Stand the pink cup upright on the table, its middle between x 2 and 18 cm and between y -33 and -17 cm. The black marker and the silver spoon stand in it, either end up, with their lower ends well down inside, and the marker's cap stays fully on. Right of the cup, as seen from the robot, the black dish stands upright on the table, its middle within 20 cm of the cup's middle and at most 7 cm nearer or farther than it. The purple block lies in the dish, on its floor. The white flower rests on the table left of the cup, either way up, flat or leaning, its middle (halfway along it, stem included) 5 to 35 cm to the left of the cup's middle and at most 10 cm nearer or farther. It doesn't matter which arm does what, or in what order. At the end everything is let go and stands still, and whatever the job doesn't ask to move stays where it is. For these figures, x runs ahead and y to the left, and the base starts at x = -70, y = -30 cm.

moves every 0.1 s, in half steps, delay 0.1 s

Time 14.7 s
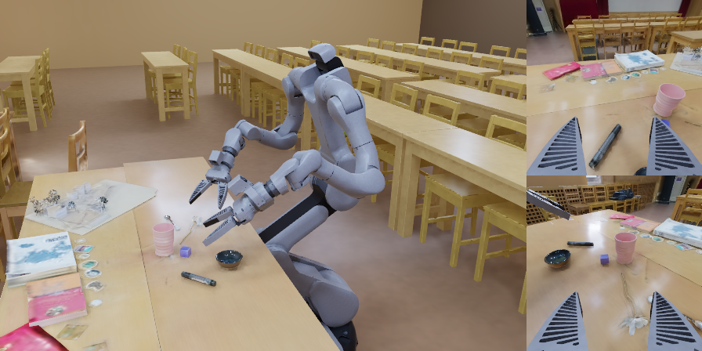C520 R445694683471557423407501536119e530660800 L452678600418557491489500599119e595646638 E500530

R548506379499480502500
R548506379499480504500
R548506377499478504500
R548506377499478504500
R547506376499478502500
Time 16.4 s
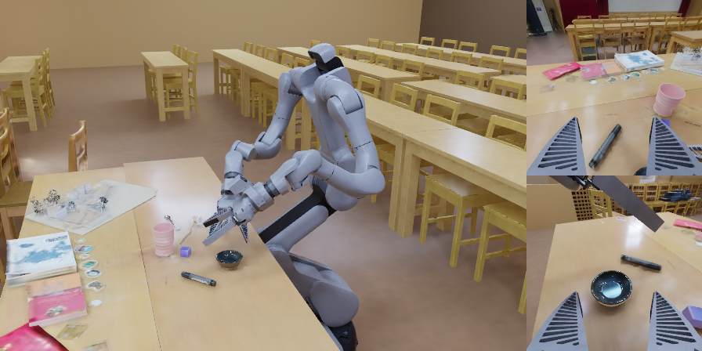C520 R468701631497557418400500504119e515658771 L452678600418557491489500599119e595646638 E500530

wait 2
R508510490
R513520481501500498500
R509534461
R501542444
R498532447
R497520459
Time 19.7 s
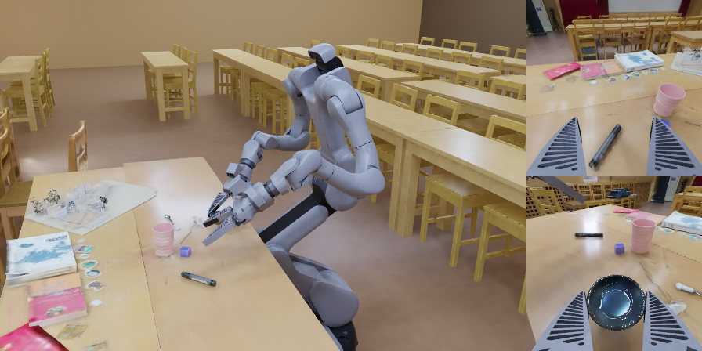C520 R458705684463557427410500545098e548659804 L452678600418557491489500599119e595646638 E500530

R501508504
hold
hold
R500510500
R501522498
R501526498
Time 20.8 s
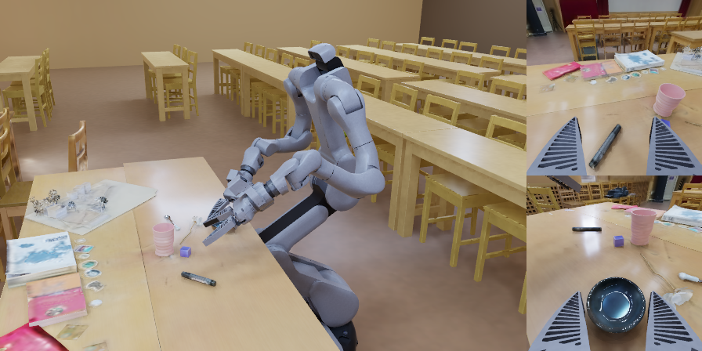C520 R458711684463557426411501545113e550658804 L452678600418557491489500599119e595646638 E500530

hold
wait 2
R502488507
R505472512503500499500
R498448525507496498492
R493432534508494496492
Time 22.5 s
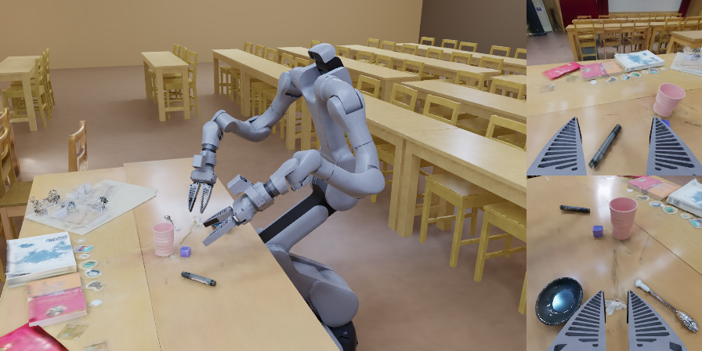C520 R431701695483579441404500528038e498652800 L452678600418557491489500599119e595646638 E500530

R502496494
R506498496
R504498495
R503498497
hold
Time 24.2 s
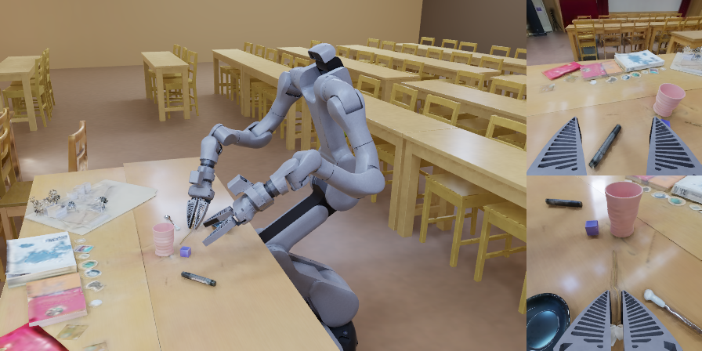C520 R429713684481579441405501532003e501655789 L452678600418557491489500599119e595646638 E500530

R494502504
R494502504
hold
R497490501
R500478500
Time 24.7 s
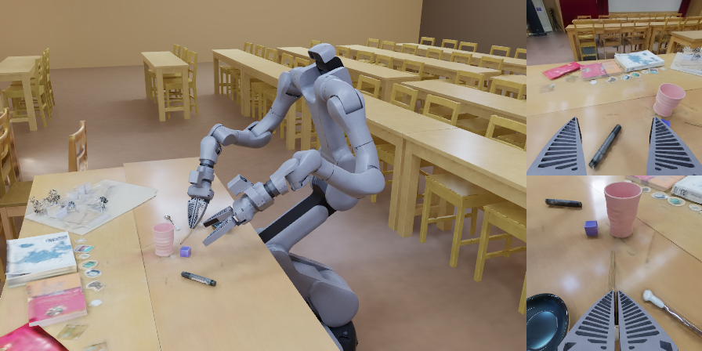C520 R429713684481579442405501532003e500654789 L452678600418557491489500599119e595646638 E500530

R507454492
R513438485
R520442477
R523454476
R523468476
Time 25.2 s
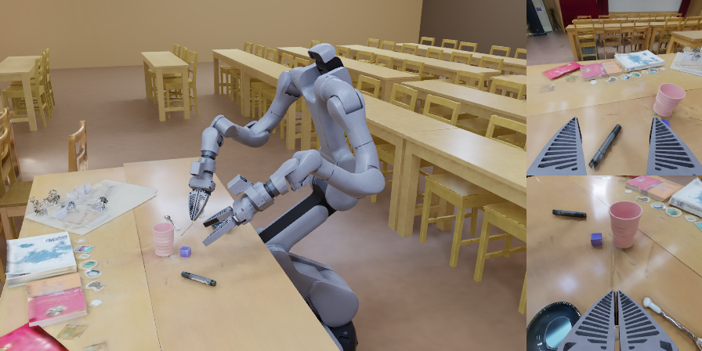C520 R432702681481579442405500532003e497653787 L452678600418557491489500599119e595646638 E500530

R522478478e446468524
R521476480e441462521
R521470473e448466504
R539468450
R553470433
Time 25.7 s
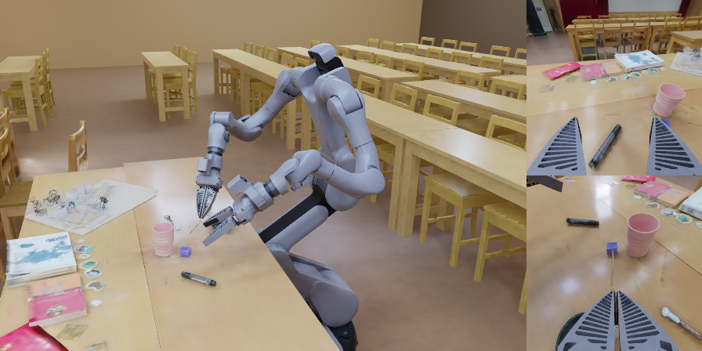C520 R441697674482579442405501532003e490648787 L452678600418557491489500599119e595646638 E500530

R578478416
R589486407
R597496401
R600502400
R606520402e537504432
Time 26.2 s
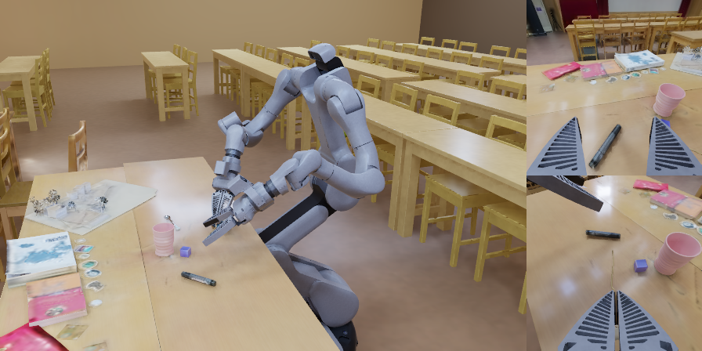C520 R461695651479579442405499533003e494649770 L452678600418557491489500599119e595646638 E500530

R605534404e529498444
R572538422
R555544436
R536542461
R519536479
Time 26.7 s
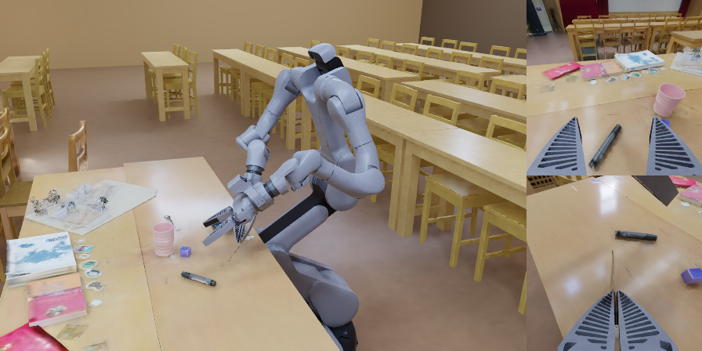C520 R480705634481579442405500531003e501650760 L452678600418557491489500599119e595646638 E500530

R507520492e491496501
R503506497e489496501
R494498500
hold
hold
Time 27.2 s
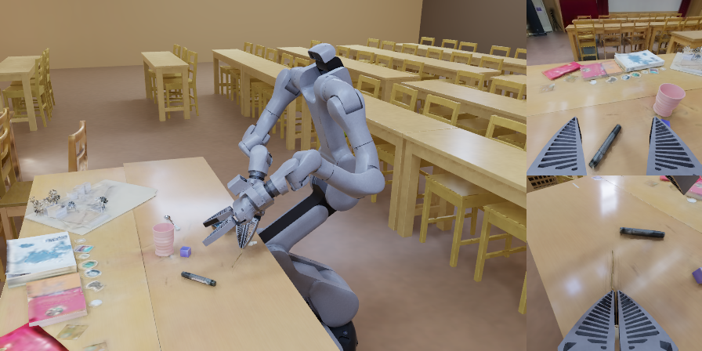C520 R480708633481579442405500532003e501650760 L452678600418557491489500599119e595646638 E500530

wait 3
R500512500
R501524498
R498528499
R496522501
R497512501501500503522
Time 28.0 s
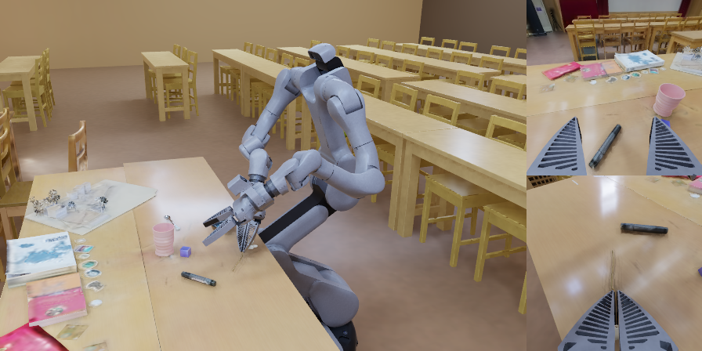C520 R481712633482579441405501532003e501650761 L452678600418557491489500599119e595646638 E500530

R497504501501500503522
R498500499499500502517
hold
hold
hold
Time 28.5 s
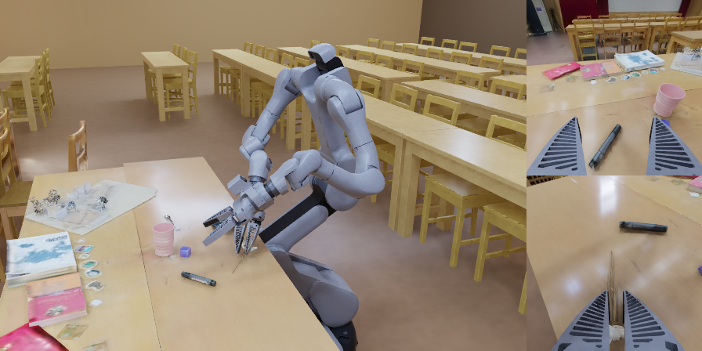C520 R480713633481579442405500532023e501651761 L452678600418557491489500599119e595646638 E500530

hold
R503486509
R505470518499502502500
R490446537495510503510
R482430549492516504510
R436446549486524510532
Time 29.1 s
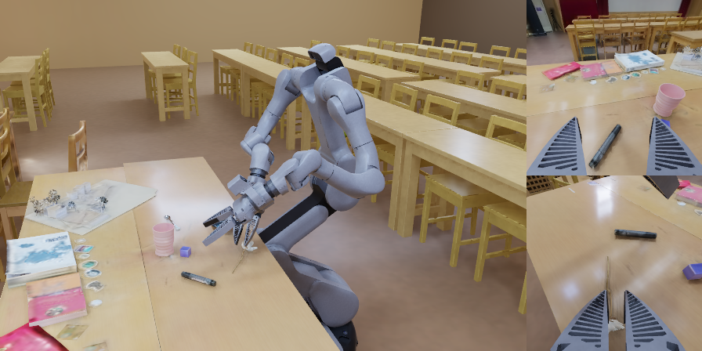C520 R477702639474576440408499538032e503653766 L452678600418557491489500599119e595646638 E500530

R400468541481532513528
R369476541479538514540
R369476540479536514528
R368474537479536514538e541518528
R368474537479536512525e551518512
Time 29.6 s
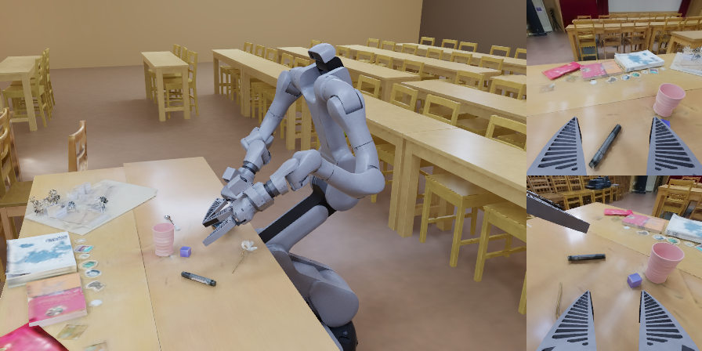C520 R446692648446559440424496564094e507657777 L452678600418557491489500599119e595646638 E500530

R400490529482530509524
R408492523484528510513
R430498509487520506509
R452506499493512502500e525504475
R475504498497506501500e524504478
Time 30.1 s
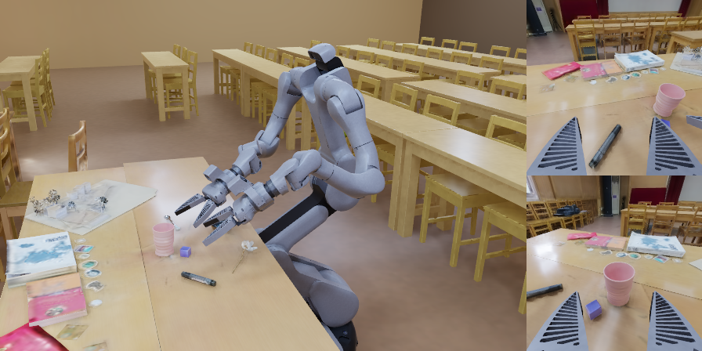C520 R424689652430547446438500579118e513659777 L452678600418557491489500599119e595646638 E500530

R501510496
R503506499
R502504501
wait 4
R489510494
R481516487
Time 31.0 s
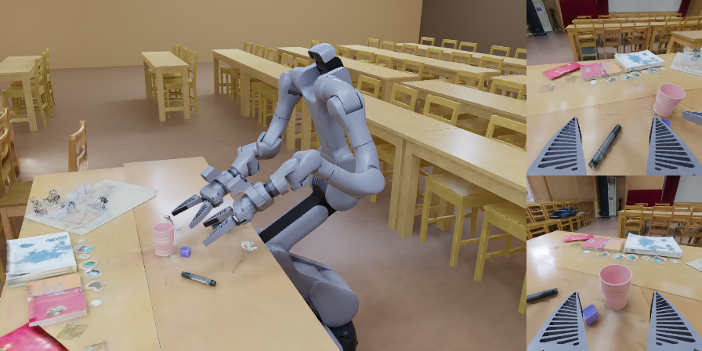C520 R424692651430548446439500579119e515659773 L452678600418557491489500599119e595646638 E500530

R461522472
R448530460
R440530457
R442524458
R454514466
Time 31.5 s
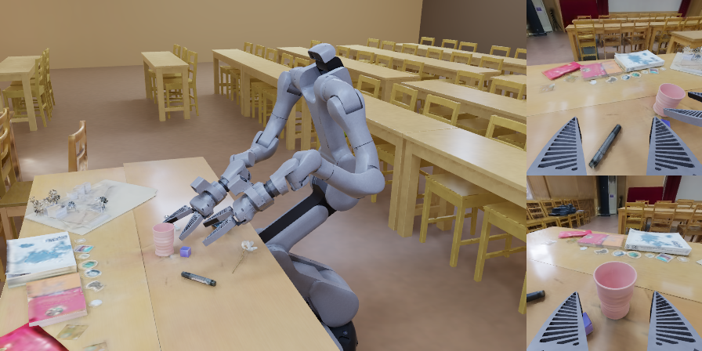C520 R413701644431548446439500579119e511656766 L452678600418557491489500599119e595646638 E500530

R467508472e493486464
R479504481e499490472
R483502486
R487496494498500499460
R489492496498500499460
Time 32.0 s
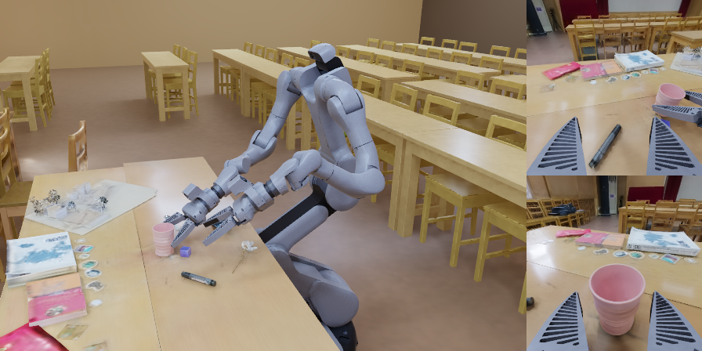C520 R409703639431548446438500579101e509653760 L452678600418557491489500599119e595646638 E500530

R492494499498500499460
R496496501498500499460
R495498503500502500460
R496496501500502500460
R498484499
